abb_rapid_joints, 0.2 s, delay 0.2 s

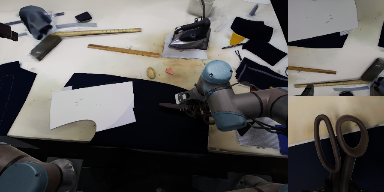R joints 103 -89 137 -138 -90 -55, 332 -174 46, 0 0 -100, -93 37 0, 34. L joints 71 -126 112 -102 -81 -15, 375 442 428, 47 0 -88, 1 100 0, 88. Camera 69 -6 745, 41 8 -91, 8 -100 -6
T_ROB_R: MoveAbsJ [103.1,-88.9,136.7,-137.5,-90.3,-54.8], vmax, fine, tool0;
T_ROB_R: g_MoveTo 33.9;
T_ROB_L: MoveAbsJ [71.4,-126.2,112.0,-102.4,-81.4,-15.2], vmax, fine, tool0;
T_ROB_L: g_MoveTo 87.6;

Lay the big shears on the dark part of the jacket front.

T_ROB_R: MoveAbsJ [108.3,-92.5,141.6,-138.5,-90.3,-62.6], vmax, fine, tool0;
T_ROB_R: g_MoveTo 0.0;
